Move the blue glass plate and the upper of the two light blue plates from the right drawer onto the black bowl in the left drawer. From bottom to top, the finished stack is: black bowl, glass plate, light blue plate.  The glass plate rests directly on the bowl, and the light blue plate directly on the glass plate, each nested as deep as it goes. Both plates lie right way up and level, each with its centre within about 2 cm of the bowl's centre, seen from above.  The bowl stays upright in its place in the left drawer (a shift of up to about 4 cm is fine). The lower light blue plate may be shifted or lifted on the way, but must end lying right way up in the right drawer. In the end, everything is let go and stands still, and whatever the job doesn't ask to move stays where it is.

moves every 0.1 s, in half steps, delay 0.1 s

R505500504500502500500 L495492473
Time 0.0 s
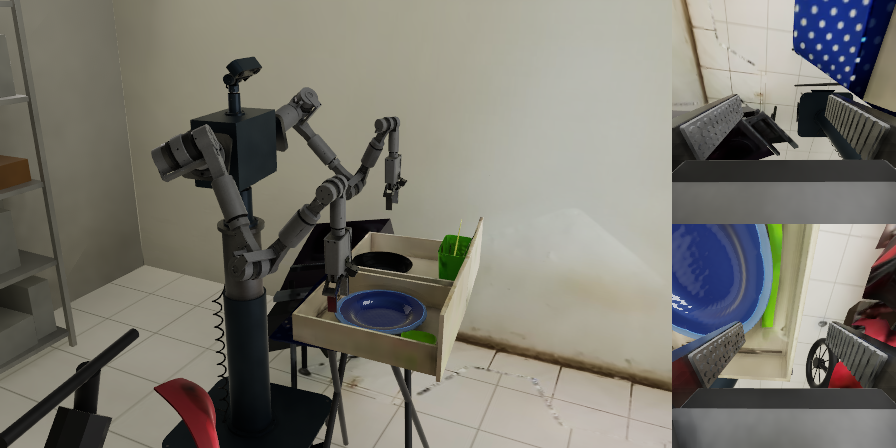C520 R503687604501600502467502406082e455658608 L556688806501600498467499406082e521667821

R510504507499506502500 L489486448497500501500
R518504513496510503500 L483478413496498500500
R523504517496512503500 L478472386496496500500
R525506518496512503500 L476472376495500502500e501476417
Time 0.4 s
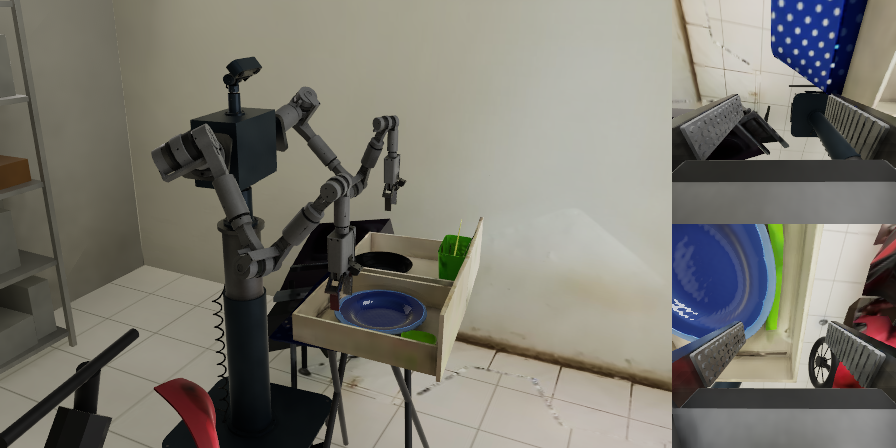C520 R507687607499600500460500409082e458657611 L552683786500600495471495405082e521664808

R525506518496512503500 L474476375495500502500e501474428
R524508520496512503500 L476480381497498501500
R525510518496512503500 L475482378497498501500
R525512518496512503500 L473484377496498500500
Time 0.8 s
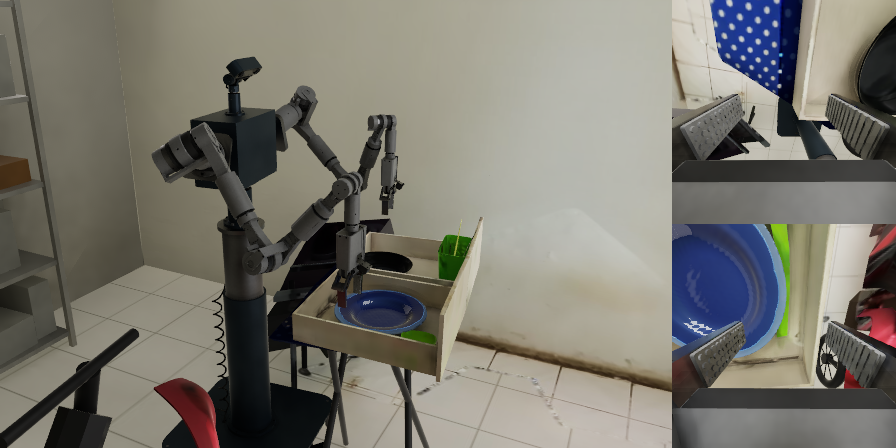C520 R513688611498600497451497413082e462655617 L546679759498600492474492404082e520658792

R523514517496512503500 L473488377495498502500e498472453
R519520516496512503500 L473492377495498502500e504470462
R517524515496512503500 L475496383496498500500
R510526511496510503500 L478498395
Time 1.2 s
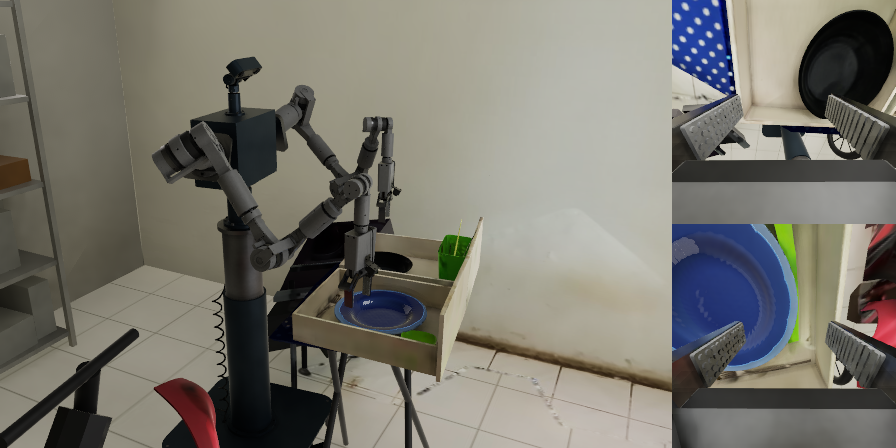C520 R517691613496600495444494418082e464655621 L541678736497599488477487403082e518653783

R506526507496508503500 L480500407497500501500
R501522503496506503500 L484500435e516476490
R500516500497504501500 L492500461e520482500
R498510499 L500500482
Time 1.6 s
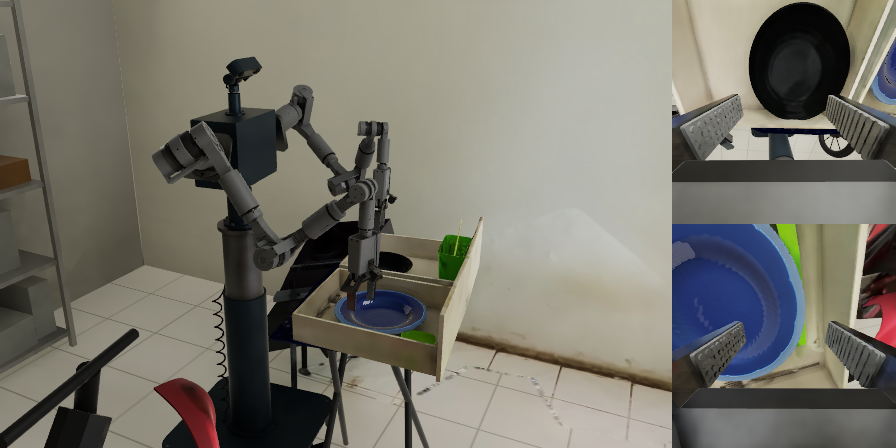C520 R518694615496600493440492421082e465655624 L537679719496599487477486404082e518649777

R498506499
R499506497
R498504499
R498504499
R499506497
hold
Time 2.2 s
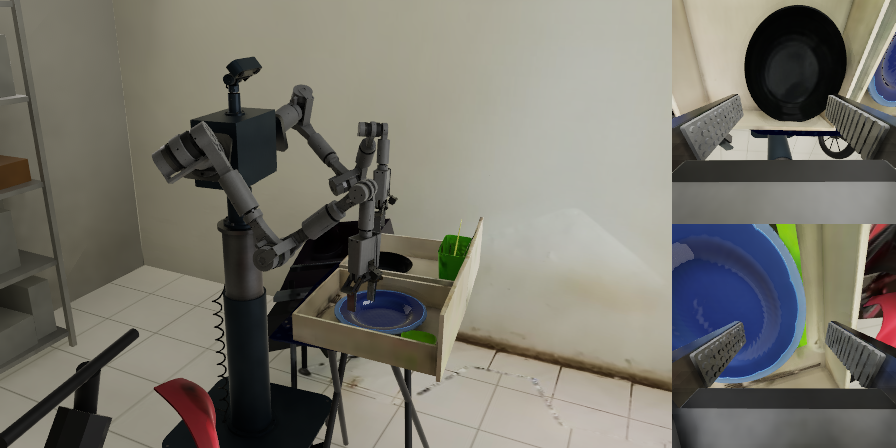C520 R518695615496600493440492421082e464656624 L537679719496599486477486404082e519648777

hold
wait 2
R495512502500502500500 L510510498497498501460
R492524503500504500500 L519522493497498501460
R490544502502506501500 L528538491497500501460
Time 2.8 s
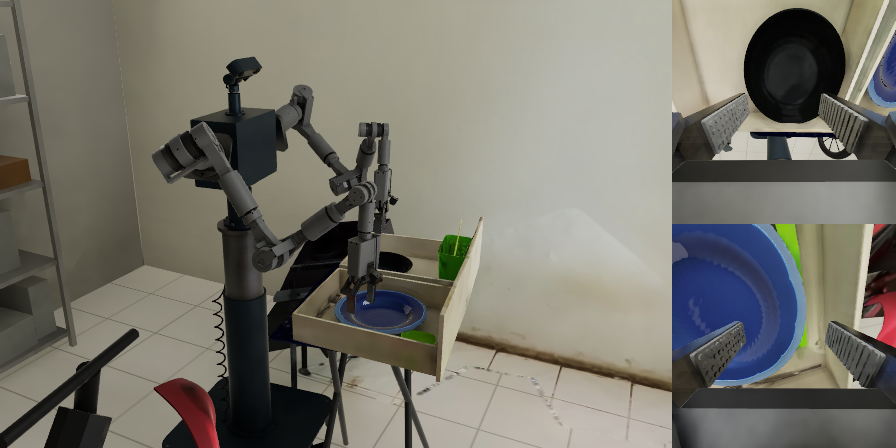C520 R517698615495600493438492422082e463658625 L539681718496599485478485404053e520648779

R490558502502508501500 L539546487496500500460e535500543
R490554502499508502500 L541550488497498501468e542496546
R492548503499508502500 L545552492497500501482
R496534503 L543550489
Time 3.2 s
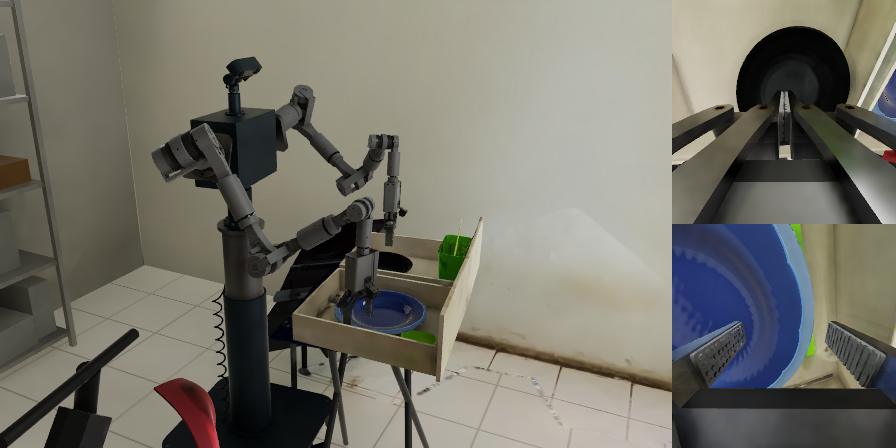C520 R516709615495600493434492426082e459662627 L548691714496598481477480405000e525649785

R497522501 L540550490497498501500
R500510500 L526562497e512506530
L514576504e510514536
L516556514
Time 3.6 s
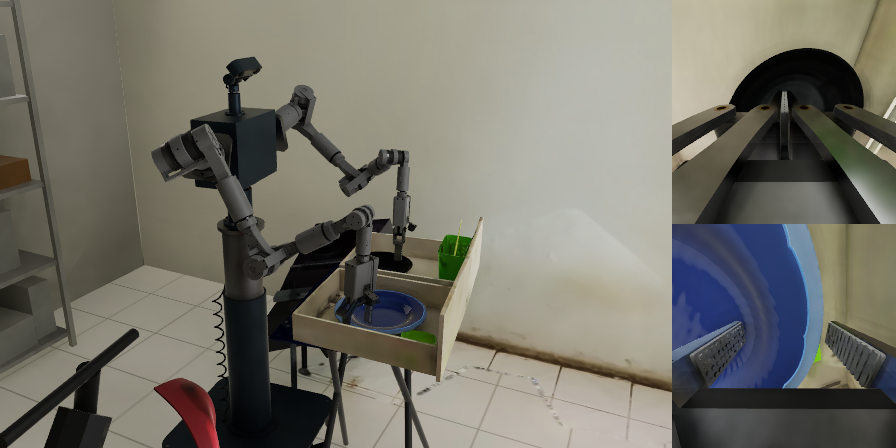C520 R516712615494600494433491426082e457663628 L554706713495598480478479405000e527650790

L515530511
L516514508
L518504508
L518500508e523486517
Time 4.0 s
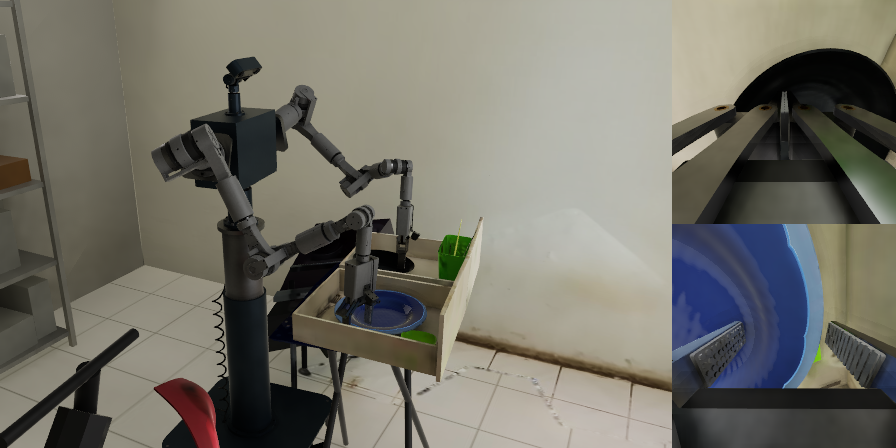C520 R516712615494600494433491426082e457663628 L557708714495598479478479405000e528650792

L518500508e526482519
L524500511
L522500510
L518500508
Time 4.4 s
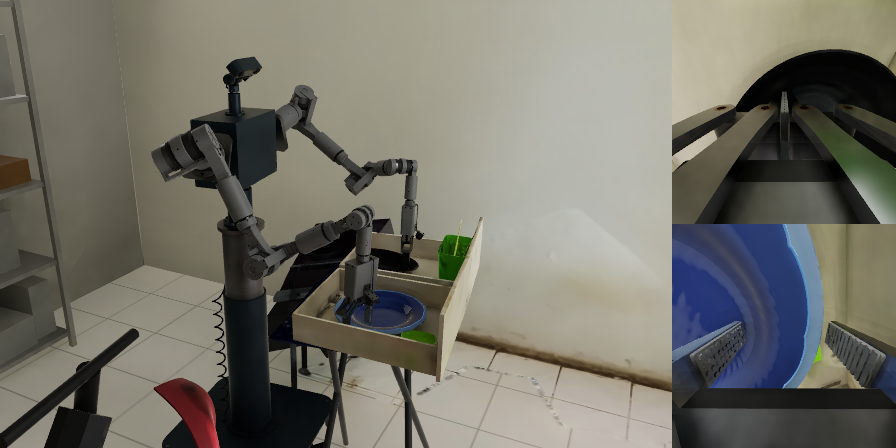C520 R516712615494600494433491426082e457663628 L561709717495598480478479405000e532648795

L519500507
Re496500489 L515500505
Re496500489 L509500504e513490510
Le511492510
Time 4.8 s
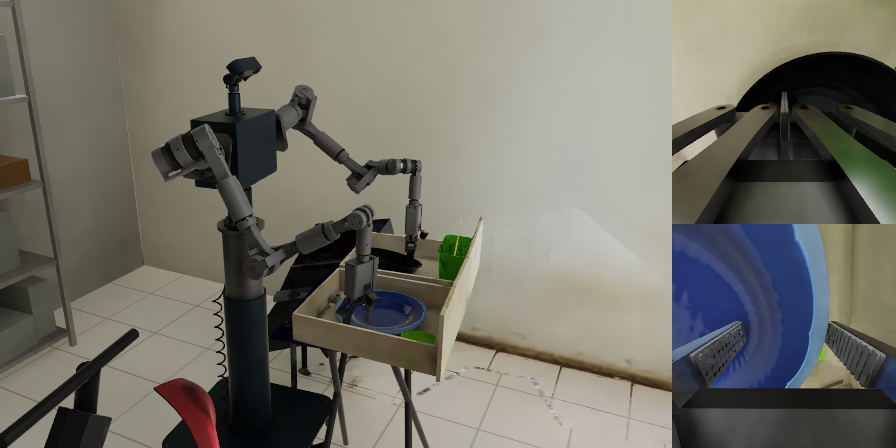C520 R516712616494600494433491426082e457663628 L564708717495598479478479405000e533647795

L503500504
hold
hold
hold
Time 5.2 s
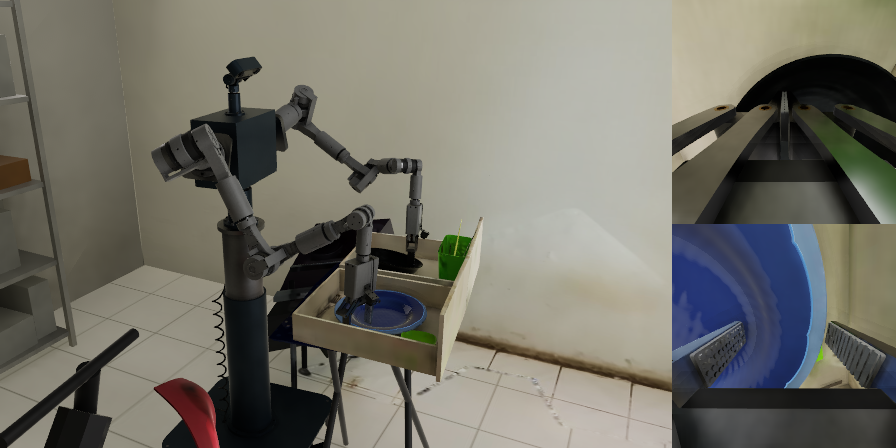C520 R516712615494600494433491426082e457663627 L564708717495598480478479405000e534646796

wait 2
L505500498
L512500499
L508500502
L504500500
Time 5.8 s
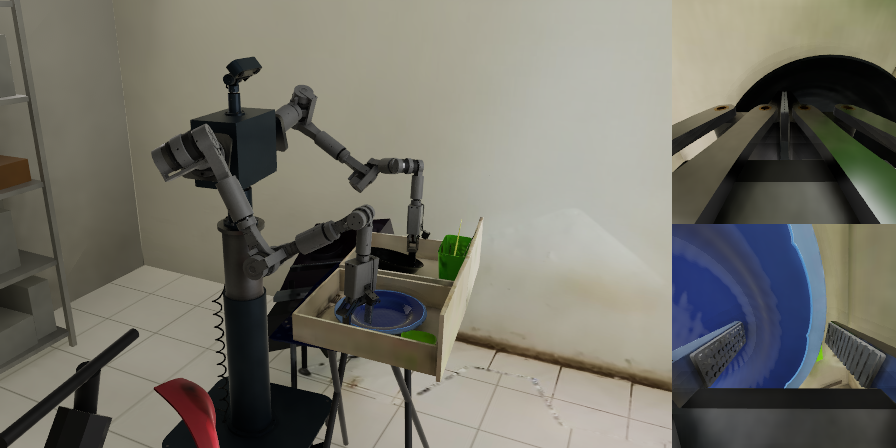C520 R516712615494600494433491426082e457663627 L566709718495598480478479405000e535645796

L502496501
L498492499
L495478497e513488506
L493466497e515482507
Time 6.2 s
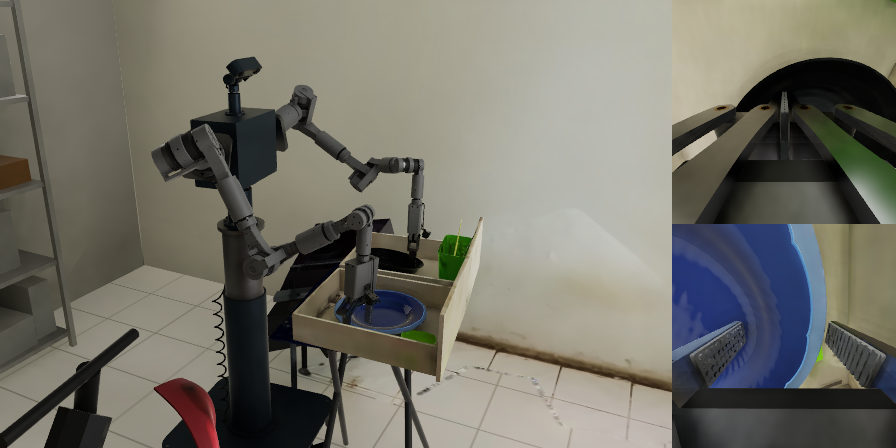C520 R516712615494600494433491426082e457663627 L565706717495598480479479405000e536643795

L493438497
L489414495
L484422488
L477438487
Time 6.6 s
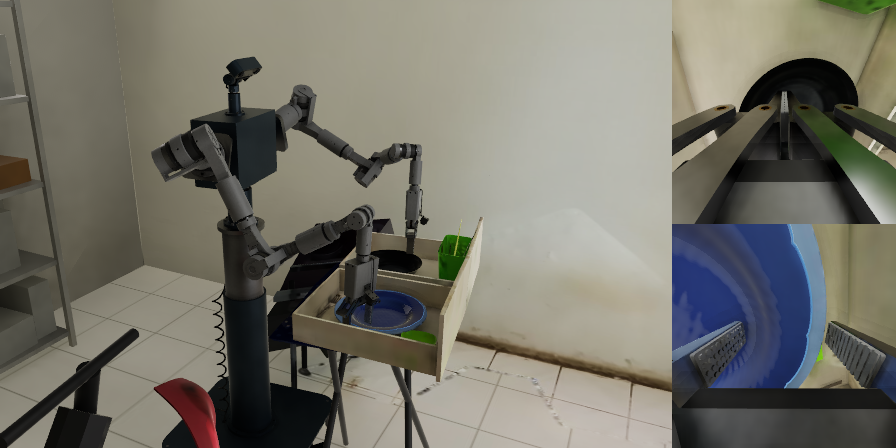C520 R516712615494600494433491426082e457663627 L562690717496598481479480404000e539638794

L486468491
L497492496
hold
hold
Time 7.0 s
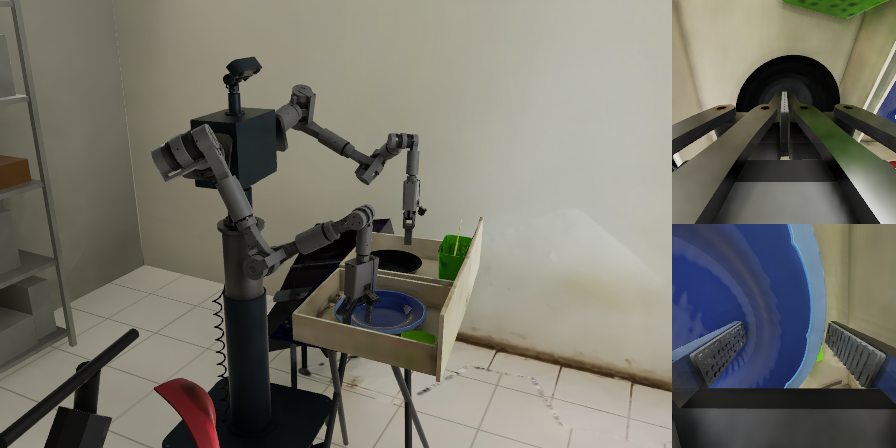C520 R516712615494600494433491426082e457663627 L561687716496598480478480405000e540636793

R500502500
R500504500
R500506500
R500506500
R499504502
R501504503
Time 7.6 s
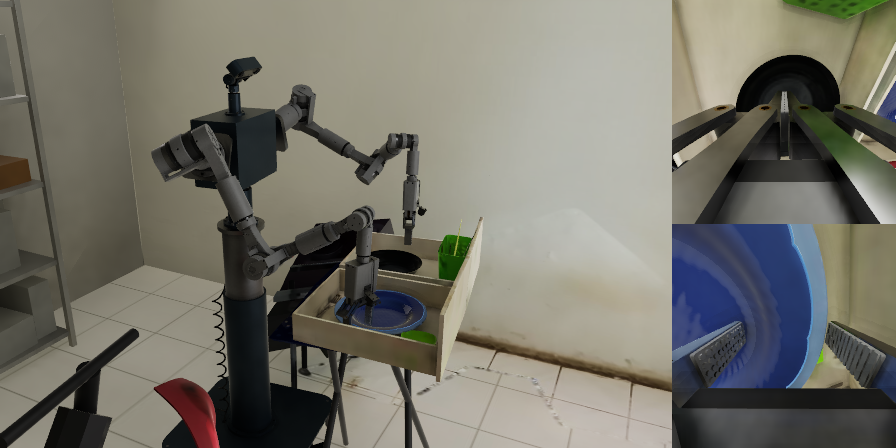C520 R516713615494600494433491426082e457663627 L561687716496598480478480405000e540636793

R502506501
R500506500
R500500500
hold
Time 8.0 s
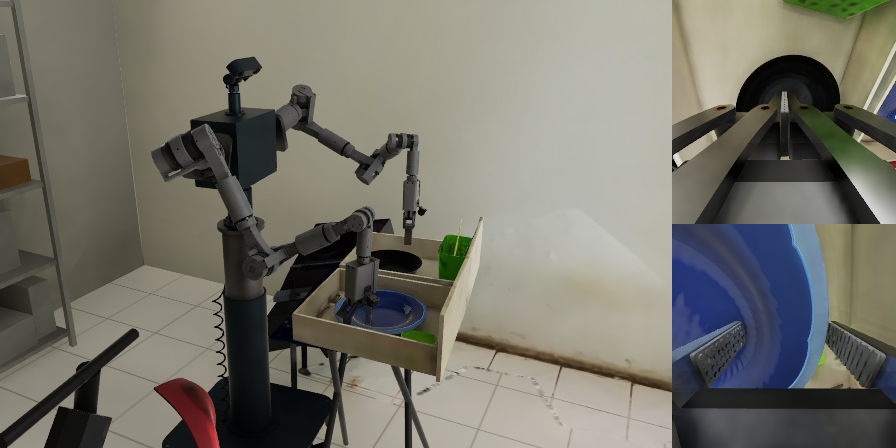C520 R516713615494600494433491426081e457663627 L561687715497598480477480405000e539636792

hold
R498498499
R498496499
hold
R498492499500500500486 L488494474496508494500
R498486499500502500486 L477486450494516489500
R501492498501502498460 L457482416491528482500
R499498497500500500460 L445478391489534477500
R497496496504500495460 L437482385489536475500
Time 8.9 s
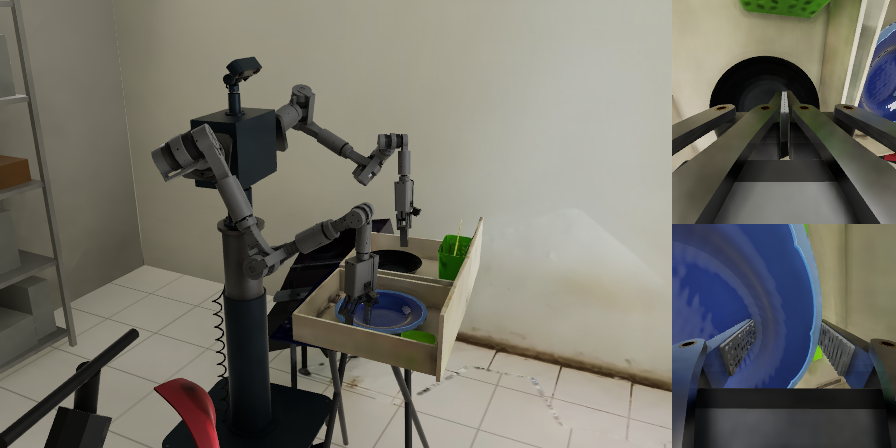C520 R516710615495600494433493426064e457663626 L553684699504596474459477412000e536635786

R496494498511500490460 L437488385488536474500
R496496498515500487460 L435500384488536474500e473482450
R497496496516500485460 L436508386489536475500e472478452
R497494496516500485460 L442520392490536473500
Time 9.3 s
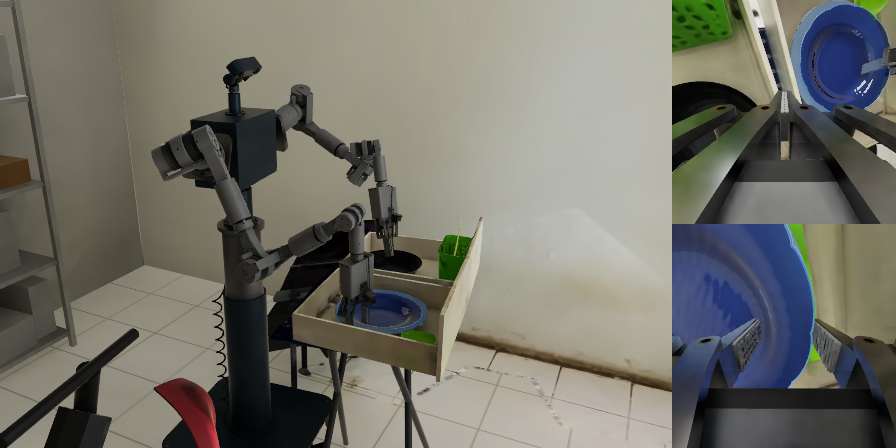C520 R516709614507600506432509427050e453666625 L538683670514590460429481432000e526633773

R496496498516500485460 L441532389489536473500
R496498498515500487460 L448552394489536475500
R496498498514500489460 L456568400489534475500e469476461
R496498498511498490460 L473576421491530476500e488462470
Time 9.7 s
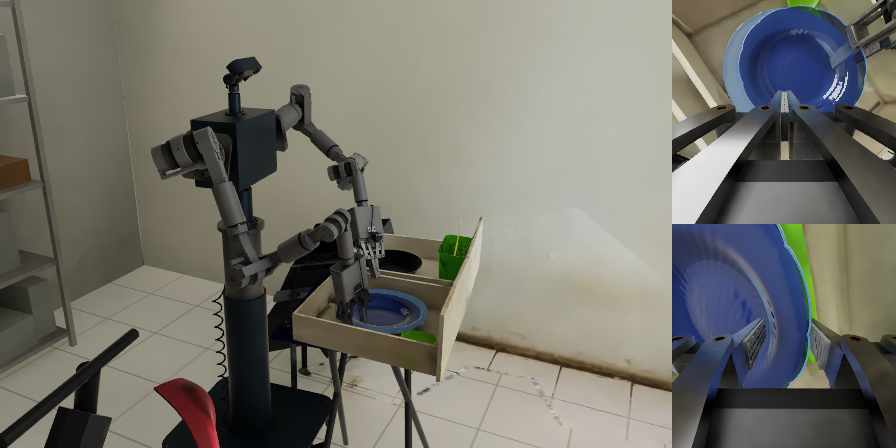C520 R516708614516598516433522429043e449669624 L528693648518584448413489452000e519631765

R496500498509498491460 L497576446494528475500
R498502499505498494460 L503560466495520482500
R498502499503500499461 L509540485499512488500
R497502501500500500461 L507520494500506496500
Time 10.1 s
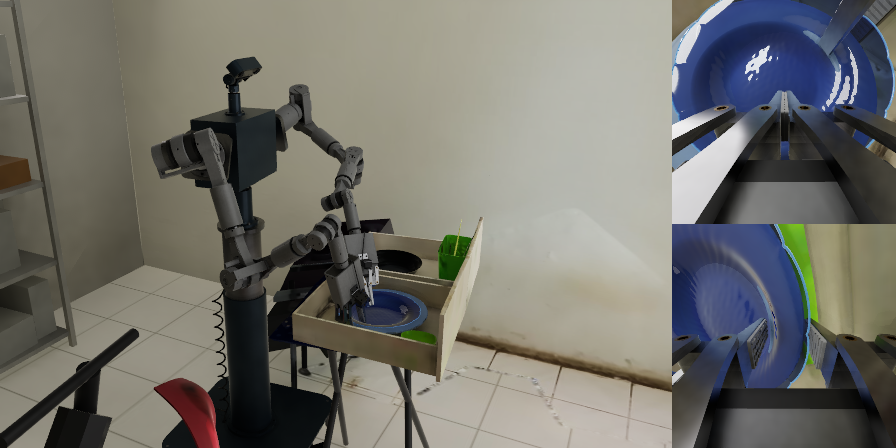C520 R516707614520596520435528430040e447670623 L526706640519579442406498467000e517626760

R500500500500498500461 L507504499
hold
hold
hold
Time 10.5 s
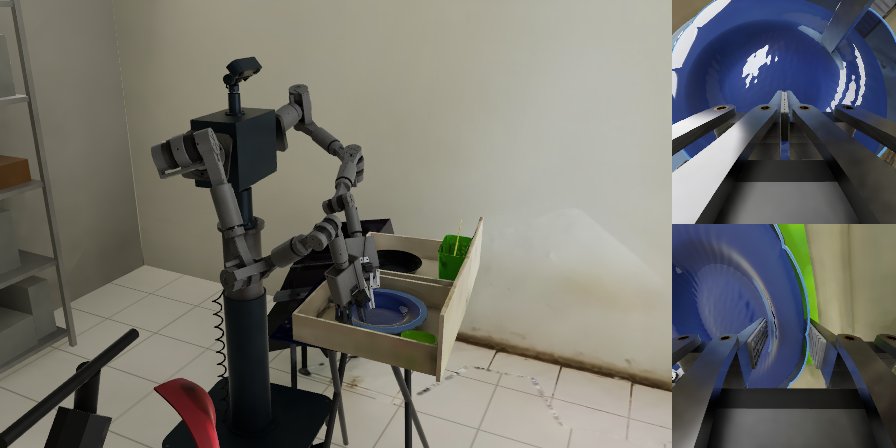C520 R516707614520596520435529430040e447670623 L527707639519579442405499468000e516624759

L500502500
hold
L500504500
L500506500
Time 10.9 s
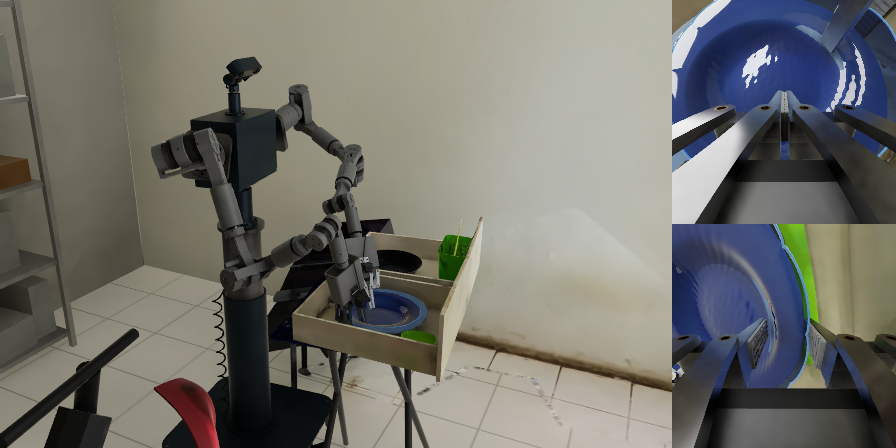C520 R516707614520596520435529430040e447670623 L527707639519579441405499468000e516624759

L500500500
L500500500
hold
hold
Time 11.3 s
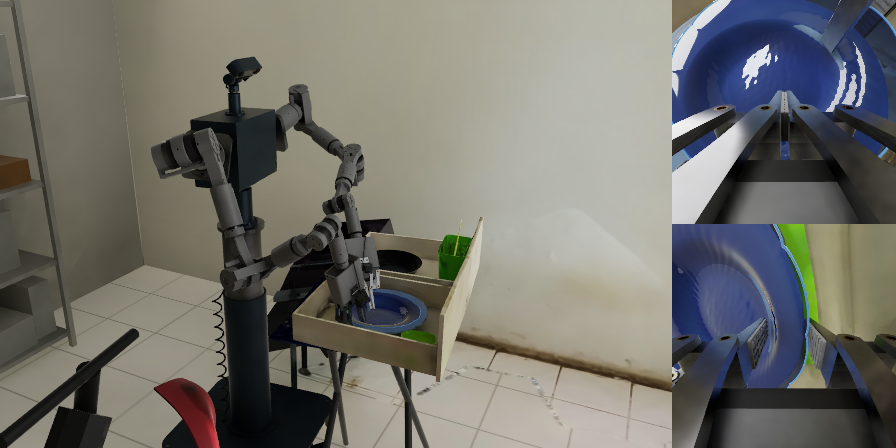C520 R516707614520596520435529430040e447670623 L527707639519579441405499468000e516623758

L500502500
L500504500
hold
hold
hold
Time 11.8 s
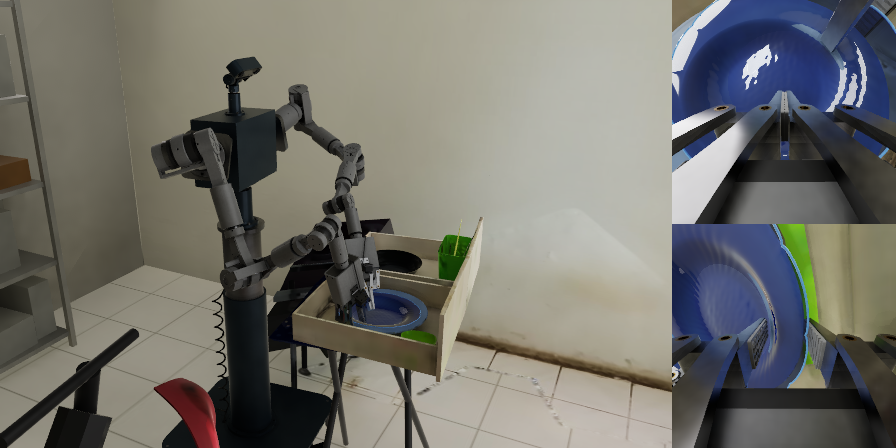C520 R516707614520596520435529430040e447670623 L527707639519579441405499468000e516623758

hold
R496500498497500501514 L500504500
R494498495496500503505 L500508500
R492488494496498503500 L502506501
R494480493496500503500
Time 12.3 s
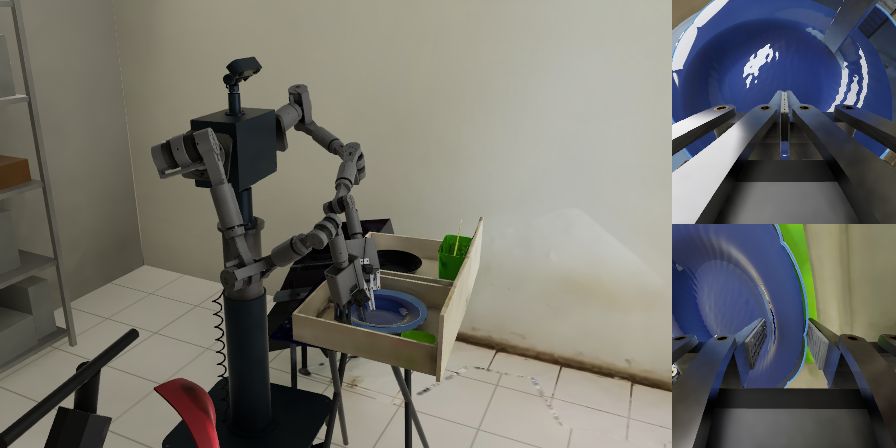C520 R514707614518596519435526429043e447670623 L527708639519578441405499468000e516622758

R498478495503500499500
R497478496508500493500
R496486494513500486460
R495494491519500482460
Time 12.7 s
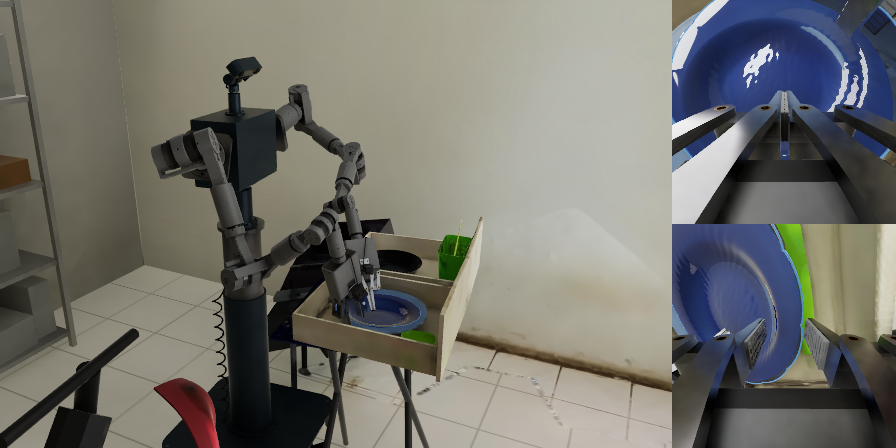C520 R513702612525593526437536431024e446670621 L528708639519578441405499468000e516621758

R491504491515502487470 Le502486496
R492508494511500492484 Le503484495
R495506496508498493485
R495506496506498492486
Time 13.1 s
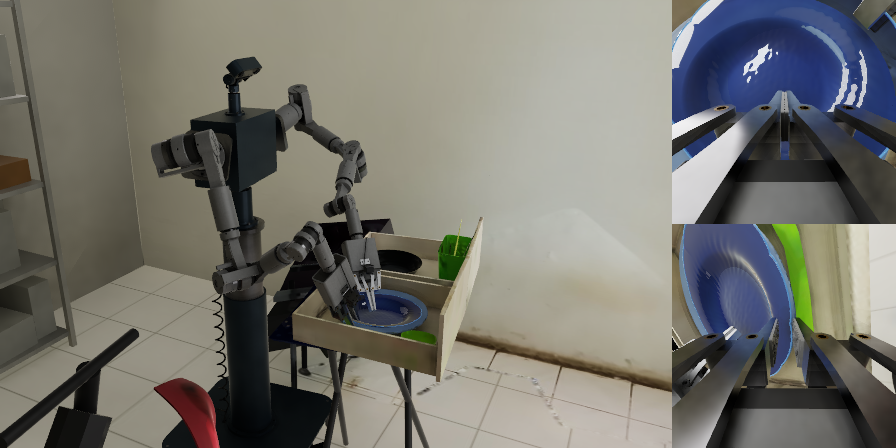C520 R513702611531589533439546435015e443672621 L528708639520578441405499468000e516620757

R497504496
R498504499
hold
hold
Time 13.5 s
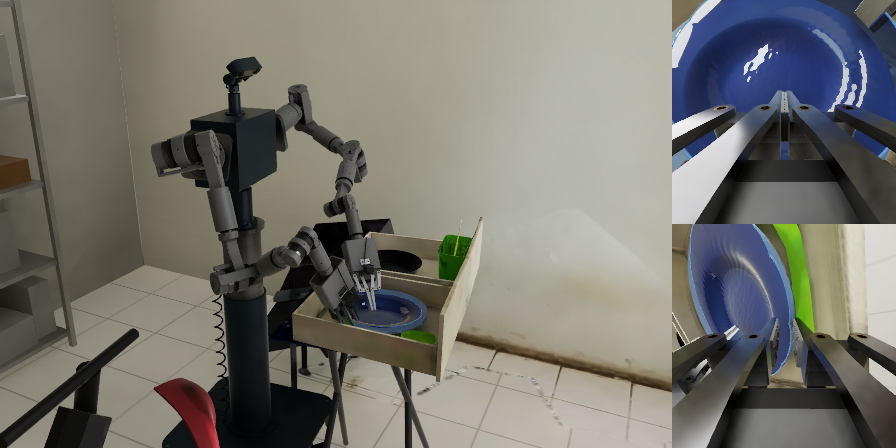C520 R513702611533588535441548436014e441672621 L528708639520578441405499468000e517620757

hold
R500494500508498493490 L499474517500494504500
R501486503517498483490 L500446533501490512500
R501484503523500480490 L514424568503484517500
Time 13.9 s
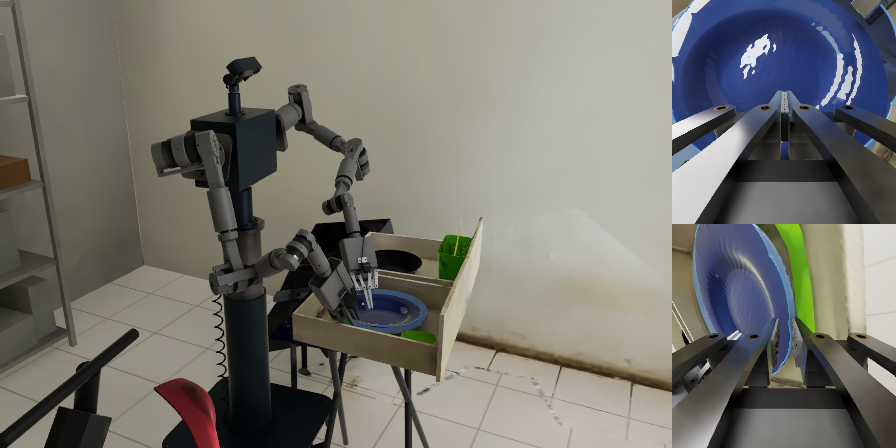C520 R513701611538583540444555438012e440673621 L525704643517580443406496465000e523615762

R501482503526500477489 L527410599503476521500
R503480504527500475491 L535416614502476523540
R503482504528500473492e462512487 L541426621502476523540
R504482506531500472494e455514483 L541438625502476523540e576492617
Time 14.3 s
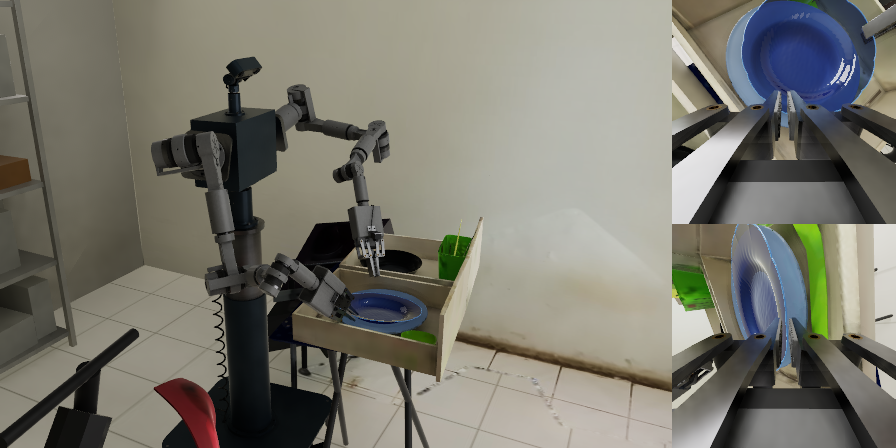C520 R514696613552564556458577452006e437675621 L533687667514585449417482447027e541605779

R502484505530500474495 L542444628502476523540e562506622
R507486508522500481508 L541452629502474525540
R513490515515500487509e478506496 L543456630502474523529
R518496519508500493508e474508494 L546460634502476523513
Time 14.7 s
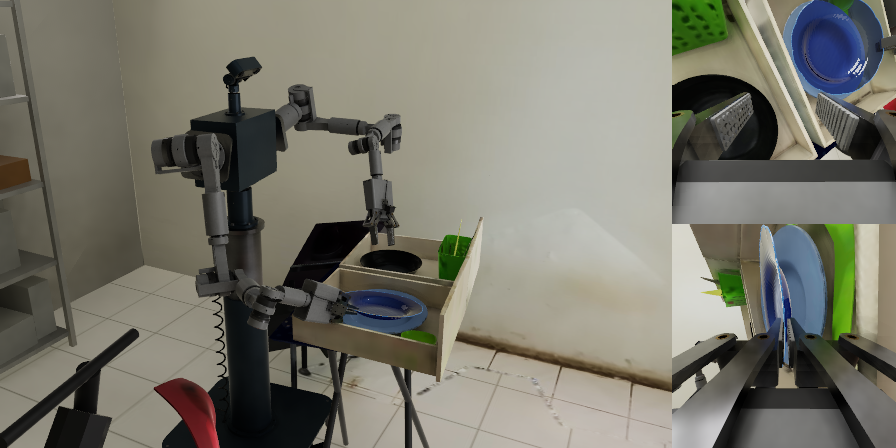C520 R516693615561544566471590467010e431677620 L542676700506588454435468431078e554604809

R512508521 L546464634502476523500e521510631
R516508518 L548470635505474522500e508520630
R518504519 L541474634504474524500
R510506511500500500489e485504495 L543480635502474523500
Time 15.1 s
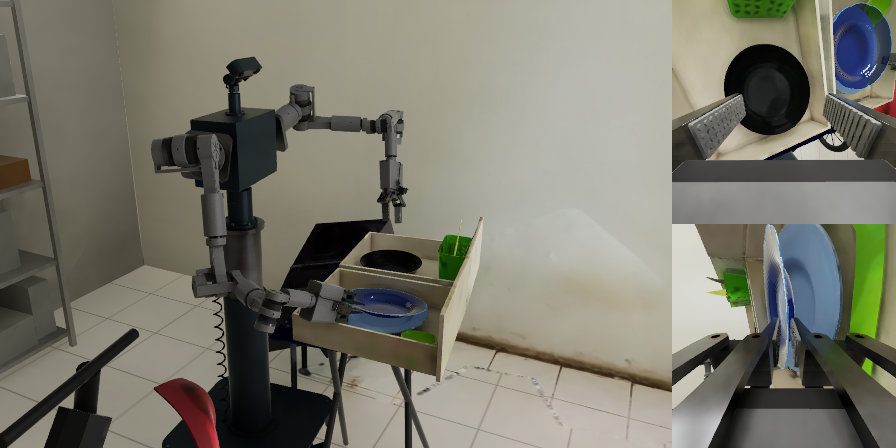C520 R518695618561544566470590467011e429678621 L550670725499590457454461420079e557604833

R501508503500500500489e475504486 L546484638502474523500
R496506498500500500500 L538494626503476521500e474514613
R500498500504500497500 L536498612503478517500e469518594
R497482496507500494500 L519504577500486513500
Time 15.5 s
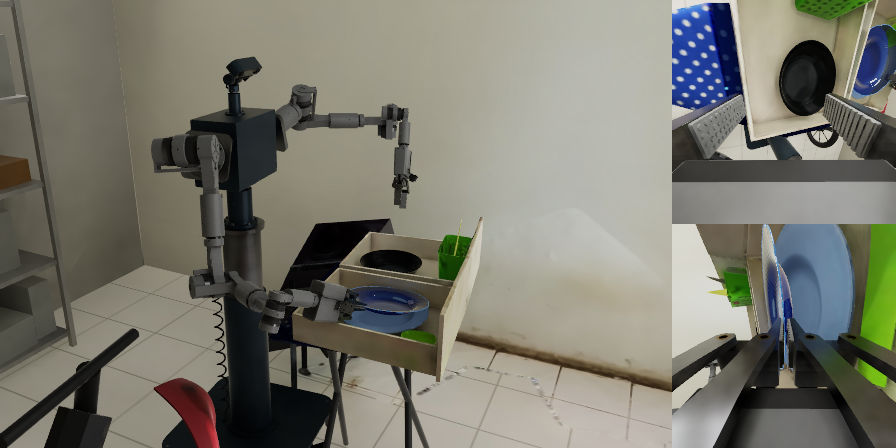C520 R519695620561542567472591469003e427678620 L558669753491590458475457413079e553604856

R494468493509500491500 L515504549500490509500
R494458493509500491498e486498482 L509502524500494504500
R493452492511500492498e483498479 L504500506
R491460491505500494498
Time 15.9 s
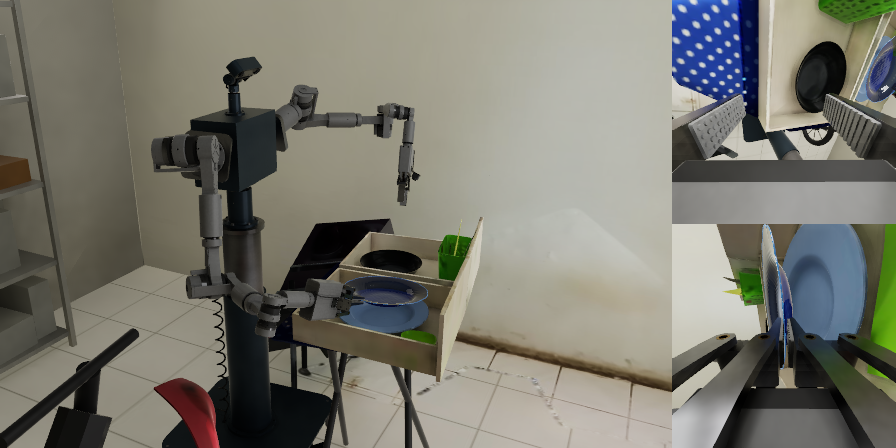C520 R517687618563533570477594476003e426678618 L560669759490590458480457412079e550605864

R495468491503500495498
R499482497
R500494500
R500500500
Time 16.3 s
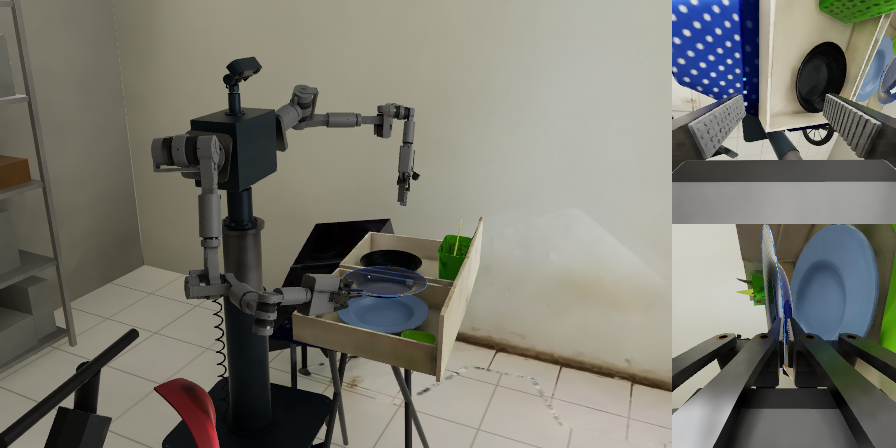C520 R517683617564531570479595477003e425678618 L560669759490590458480457412079e550605864

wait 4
R504494530500504500498
R508490559500506500498
R510490602500508500498
R512490631500510500498e468528615
